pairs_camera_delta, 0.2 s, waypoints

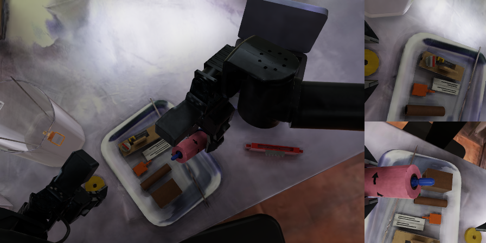R 40 34 915, -10 56 82, -73 -60 33, 43. L -194 132 954, 31 -18 93, 75 65 -13, 49. Camera 1006, 0 -19 -98

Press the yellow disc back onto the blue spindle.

R: position x=+0 y=+0 z=+0 rotation rx=+0.0 ry=+0.0 rz=-0.1 grip=-43 | L: position x=+1 y=+3 z=+13 rotation rx=-0.2 ry=+0.1 rz=+0.0 grip=+1
